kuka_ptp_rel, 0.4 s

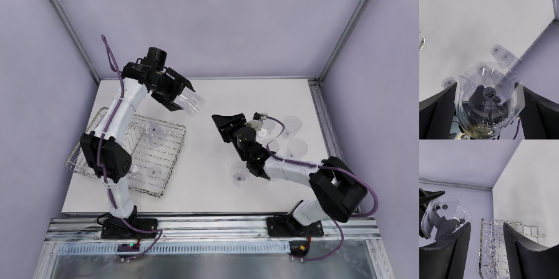R joints 43 83 37 37 23 79, 346 -25 216, 93 34 -13, -3 -26 -96, 43. L joints -18 110 118 -66 14 -69, 411 91 265, 41 -40 -82, 60 -56 57, 70. Camera -177 5 960, 51 0 -86, -1 -100 -1

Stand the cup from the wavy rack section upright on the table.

R: PTP_REL {A1 -0.81, A2 3.15, A3 -0.08, A4 5.64, A5 1.42, A6 5.56}
R: GRIP(44.2)
L: PTP_REL {A1 -2.04, A2 4.07, A3 4.64, A4 -0.09, A5 -0.61, A6 -1.42}
L: GRIP(29.2)
